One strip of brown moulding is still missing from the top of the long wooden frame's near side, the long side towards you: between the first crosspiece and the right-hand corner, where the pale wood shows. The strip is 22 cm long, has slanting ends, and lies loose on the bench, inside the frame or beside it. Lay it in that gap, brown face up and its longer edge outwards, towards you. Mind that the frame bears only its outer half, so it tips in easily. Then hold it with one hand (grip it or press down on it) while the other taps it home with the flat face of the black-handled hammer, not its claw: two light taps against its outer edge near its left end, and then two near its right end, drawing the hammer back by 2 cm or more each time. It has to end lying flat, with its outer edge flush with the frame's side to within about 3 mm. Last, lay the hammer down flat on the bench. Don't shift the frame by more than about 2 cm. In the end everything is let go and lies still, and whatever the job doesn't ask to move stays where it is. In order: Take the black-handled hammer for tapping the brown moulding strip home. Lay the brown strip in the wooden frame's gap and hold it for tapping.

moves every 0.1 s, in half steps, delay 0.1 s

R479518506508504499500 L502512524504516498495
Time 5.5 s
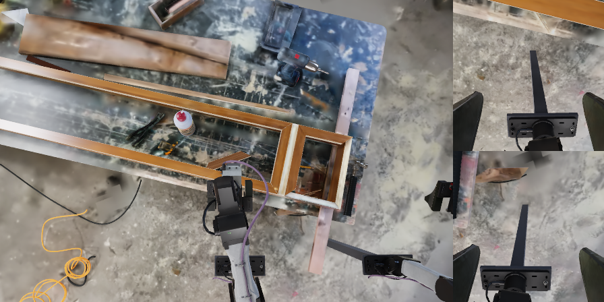C580 R680756257503590544600498497087 L501758256503590544600495502087

R457536513514506499500 L504526550508532497495
R441546516522510498491 L509538573511546493493
R438534525534514497491 L512544587513554491495
R443526534542520495490 L513542591517558489492
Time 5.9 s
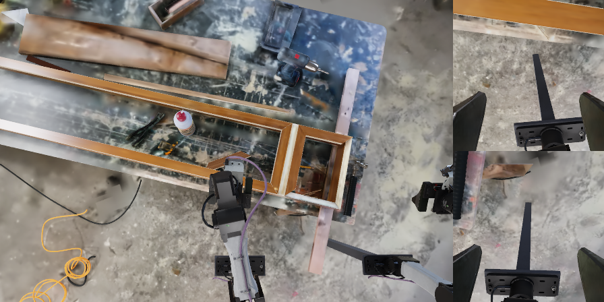C580 R670767256502590544600498499079 L501763263512589544599493487079

R445524542544522497495 L513538591521560490495
R446526546542524497492 L515534589521562490493
R448526548542524499495 L515534589521562490495
R446526546544524499492 L517534590521562490492
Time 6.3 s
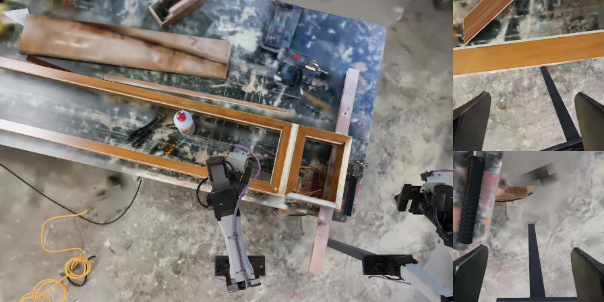C580 R660776259507583555600495495070 L502771275527586542592490462071

R447526544544524501495 L515524591525562488495
R465504540538522503500 L513504567525546490500
R467502540538522503495 L513506567523544490495
R463508539538522503495 L515514569521546490495
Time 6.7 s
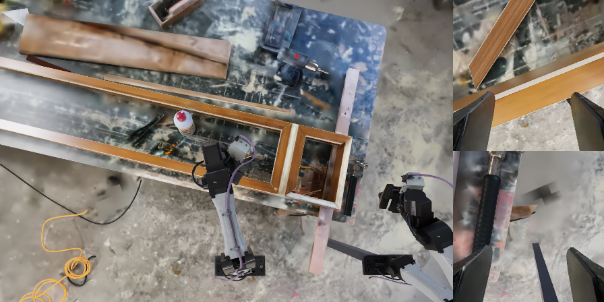C580 R652783262512576564599494489064 L503777286540583540580490441065

R464514531532518502500 L515514565519540489500
R464522529534518503495 L516536557515544489495
R465526536536522503495 L516542553515548487495
R472522528530518502500 L515524545515540489500
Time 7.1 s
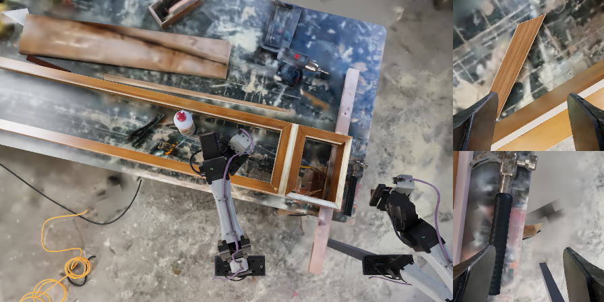C580 R646789264514569571599494485058 L504782296547580537569492428059

R474524530528518504500 L513538535511542487500
R476526532528518504500 L514548525511546487500
R472542528528516502500 L513564519509550485500
R476550524524514502500 L512576507505548484500
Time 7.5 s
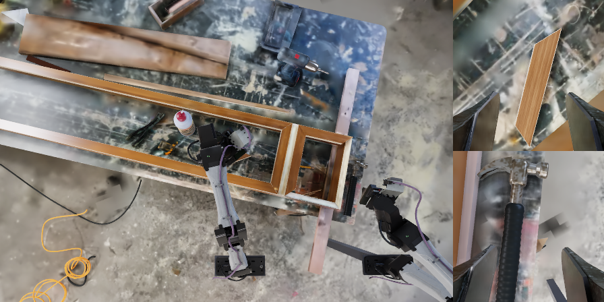C580 R641796266518563576598495481056 L504790305555576533554497416058

R484532521524512504500 L512560495501538484500
R486516523524512506500 L513544489503532486500
R486506521522510506500 L513530489503526486500
R489510517518510503500 L513528489501522486500
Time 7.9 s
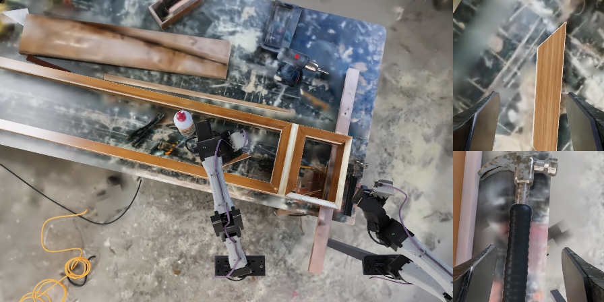C580 R638804267520558579597496478056 L503801307561575524538499408058

R493512514514510503500 L513534487497518486500
R495510512512508503500 L511532487495514486500
R497508510512508503500 L511524485495512486500
R497506508510506501500 L513520485495510486500
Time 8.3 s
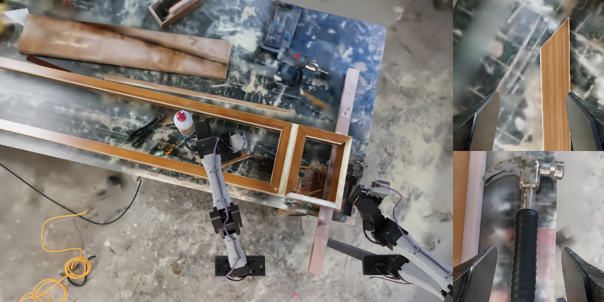C580 R637807268521555581597498476056 L503806308563574521531501405058

R498508506510506501500 L513520483493508485500
R498508506508506501500 L513522483491508485500
R498508504508506501500 L513526483491508485500
R498504504508506501500 L511522481491506485500
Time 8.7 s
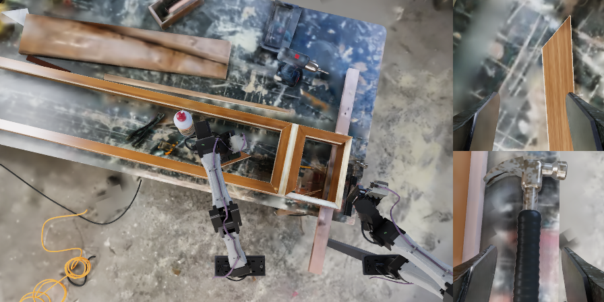C580 R636808269522554582597498475056 L503809308564574519527502404058

R500502504506506500500 L511512481491504485500
R502500504506506500500 L513504481491502485500
R504500502506506498500 L513504481491502485500
R504498502506504498500 L515504481489502485500
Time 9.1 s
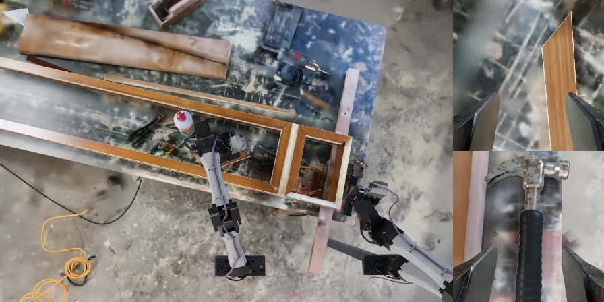C580 R636809269522553582597499475056 L503810308565574519526503403058

R504500502504504498500 L513504481489502485500
L511504481491500487500
L509498487493500491500
L507494490496500494500
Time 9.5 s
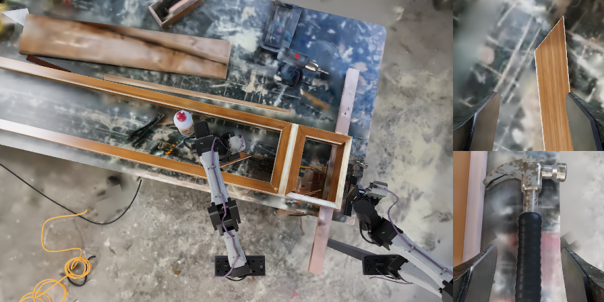C580 R636809269524551582596499473056 L504811307568571517525498403058

L505496492
L502498498
hold
hold
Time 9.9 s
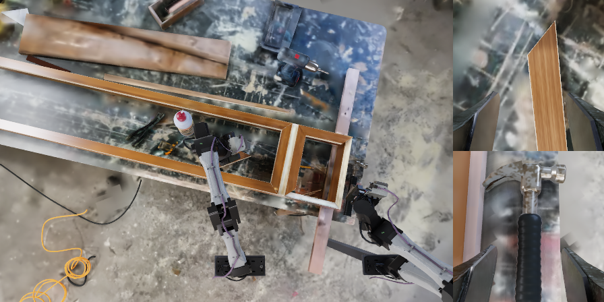C580 R636809269524551583596499473056 L505811306570570515525496403058

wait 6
R504522502498498502500 L501516492499502508500
R510544507 L503530482497504516500
R507560509 L502550476497506520500
R499560510 L495548482500506524500
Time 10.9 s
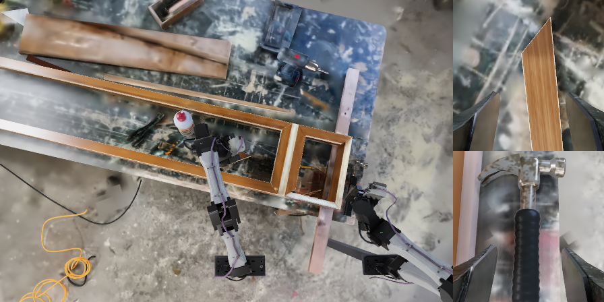C580 R638815268525552582596497473056 L505817302569571510525490404058

R493532516502496504500 L496518500510506523500
R489522517504496506500 L497504510517506519500
R489516517504496506500 L497496512517504515500
R493524512 L497500510515504511500
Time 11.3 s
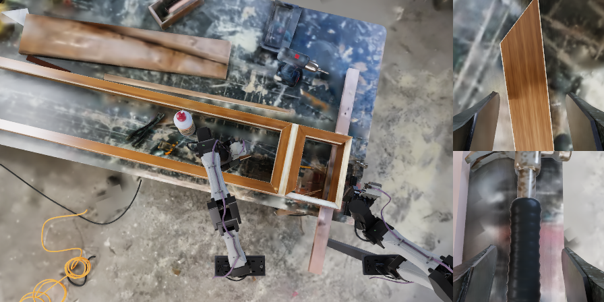C580 R637821269524553582596498473056 L505824300566575508524489403058

R497522508 L497498510515504511500
R497516510 L499496510513504509500
R497512510 L499496508513504509500
R497514510 L499496510513504509500
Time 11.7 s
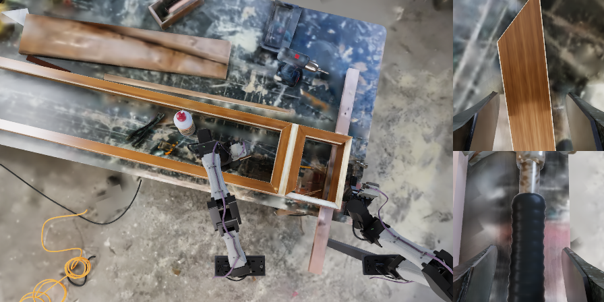C580 R636825269523553582596499473056 L505827300565575508524490403058

R500516506 L500500506511504509500
R500516506 L499498508511504509500
R500514506 L499502508511502509500
R499508508 L499502508511502509500
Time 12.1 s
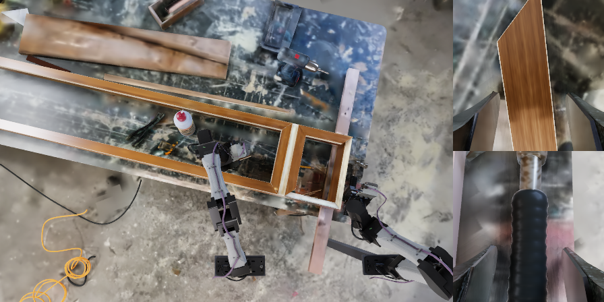C580 R636827269523552582596499473056 L505828300565575509523491403058

R502506506 L499500508509502509500
R502508502 L499500508509502509500
R504508502 L500500506507502509500
R504508502 L500500504505502508500
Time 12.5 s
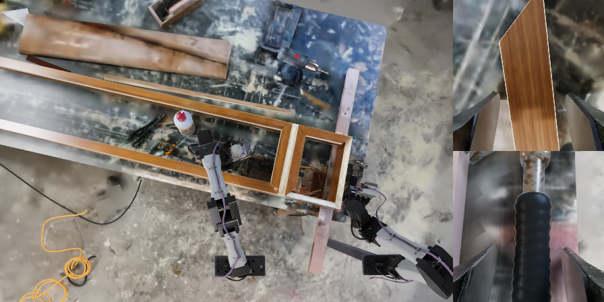C580 R636827270523551583596501473056 L504828300565575511523493403058

R504508500 L500500504505502508500
R504508498 L500500504504502506500
R502508496 L500498502502502506500
R502508496
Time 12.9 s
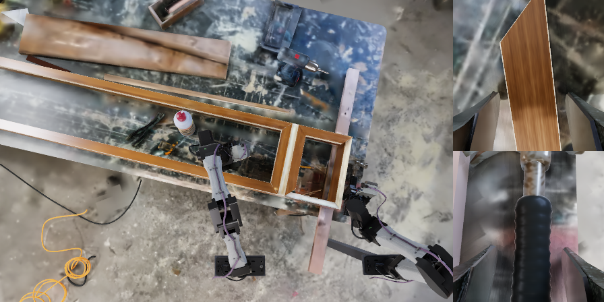C580 R636827271522551583597500474056 L504829301563577512523496403058

R502506496
R502506496
R502506494
R502506496
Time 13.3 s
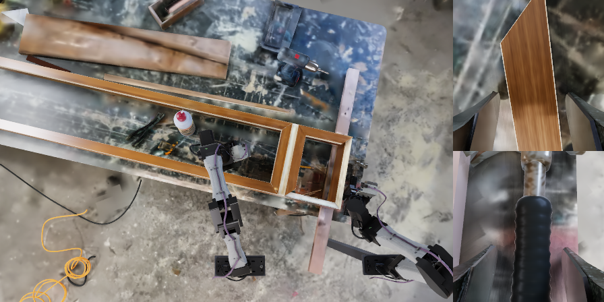C580 R636827271522551583597500475056 L504829301562578511522497403058

R502506496
R502506496498502498460 L500498500500500498460
R504506496498502498460 L500496500500500498460
R500504494498500500460 L500498500500500498460
R498506494496500500468 L500496498500500498463
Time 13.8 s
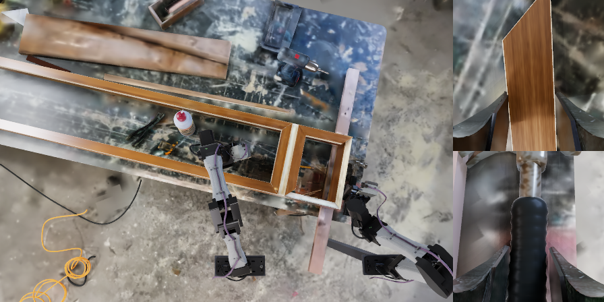C580 R636827271523551583597500474033 L504829301562578512522497403038

R500506494496500500468 L500496498500500498463
R500506494496500500468 L500496498500500498463
R506486502502502504490 L500488506504500498490
R511468511507506509490 L499478512508502501490
R517440519515510513490 L501464520512504501490
R522412526523512520490 L500452526518504503490
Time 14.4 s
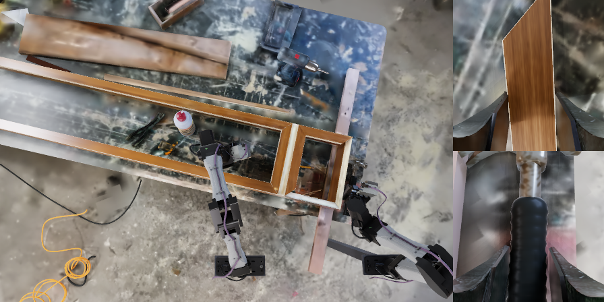C580 R637827271522553582597500474033 L504829301562578512522497403038

R520404528527514520490 L500448528520504503490
R511376535538512525490 L502442526520506503490
R501350544548512528490 L504436530524508504490
R494358548548510528490 L504444526520508503490
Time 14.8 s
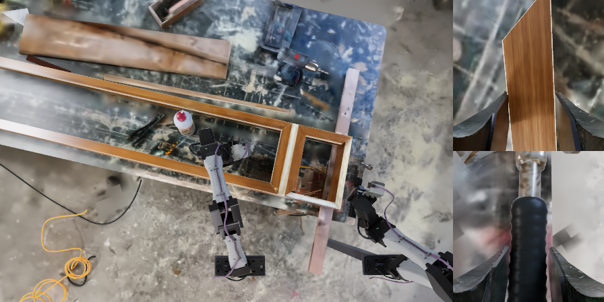C580 R641824269523555581596502472033 L504825303561578515521502402038

R496346550552510528490 L506442523520508503490
R495328536554504530490 L510428525524510504490
R496340532550504526490 L511436519520508503490
R494358532546506524490 L509444517518506503490
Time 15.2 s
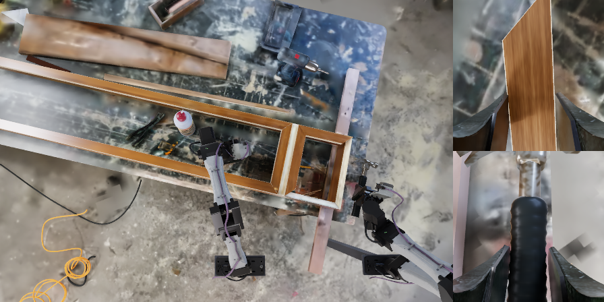C580 R641814270519549585595512472033 L504820306560578519519509402038

R494348524549502522490 L511434517520508503490
R492334497547488520490 L513420517524508504490
R492334499547488520490 L513428515522508504490
R491352509545494519490 L511438513518506503490
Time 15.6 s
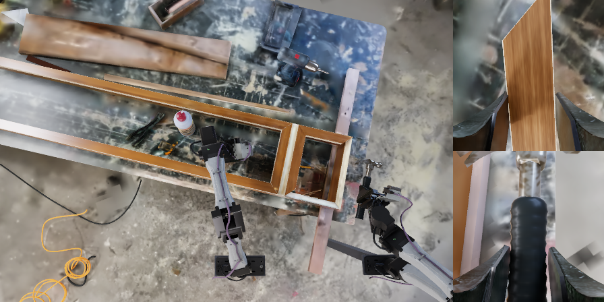C580 R642802268512543590596520478033 L505813308559578523516516403038

R488358497541486515490 L513432511520508503490
R474370474535474509490 L518420507522508504490
R461354457541460511490 L522398506528510506490
R447360454541454511490 L528380500530510506490
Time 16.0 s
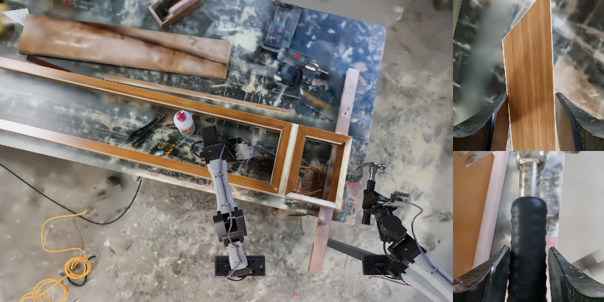C580 R640795262501540592598520491033 L506806309558577527514523404038

R445380454538452507490 L533380494530512506490
R445402456532454502490 L543394483524512504490
R445408456532454502490 L550408476518512501490
R456404475533466509490 L542434477512510501490
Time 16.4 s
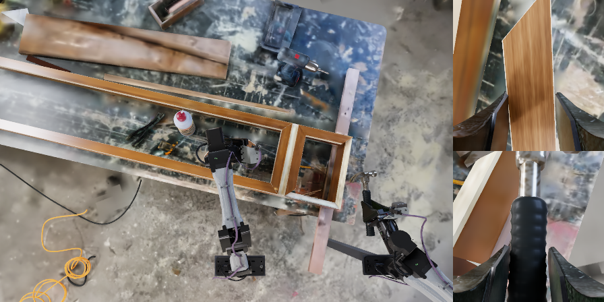C580 R633793252479540589598515516033 L512789307557575533508535407038

R456400477535466511490 L549448468506510498490
R452396476535464513490 L555456458500510498490
R455394483535470517490 L549468462498508496490
R451392478537466519490 L557466456498510496490
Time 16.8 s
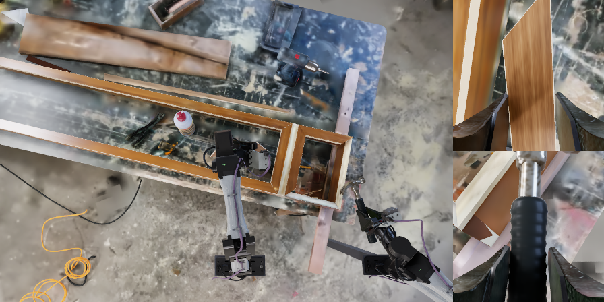C580 R628794246465543583593509535033 L519782303559574532502537407038

R448390474537464521490 L562466452498508496490
R451386480538468523490 L551474458496506496490
R448388476538466523490 L560474454496506496490
R448390472536464523490 L562476452496506494490
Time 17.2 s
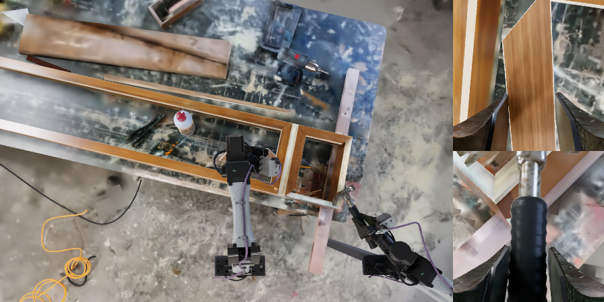C580 R624794240453544576586506550033 L528778297561574528498537407038

R453390478536470525490 L551484460494504496490
R452392474536466527490 L557482456494504496490
R448392470534464527490 L560486452492504495490
R454392476534468527490 L549490456492504495490
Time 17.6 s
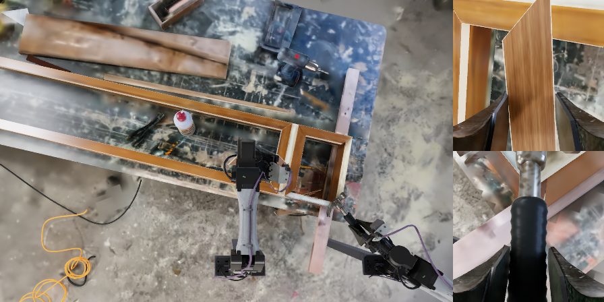C580 R620795234443546568578503563033 L536777292563574524494535406038

R450400468532464526490 L552492452492504495490
R451402464530462526490 L552496448490502495490
R454400472530468528490 L543498455490502497490
R454410467526466526490 L550498454492502497490
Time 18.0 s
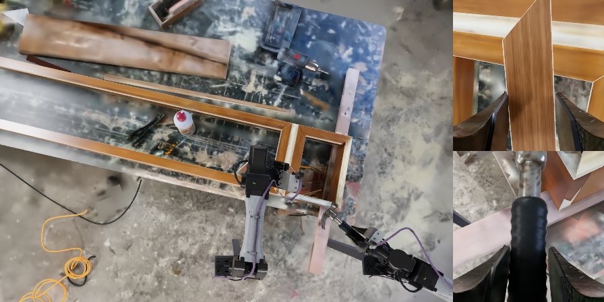C580 R616797225433550554563500578033 L546776282565574516490530405038

R455418463524464524490 L550500450490502497490
R456414471524470526490 L541504455490500499490
R456422467522468524490 L548502453490502499490
R457430465521466520490 L548506451488500499490
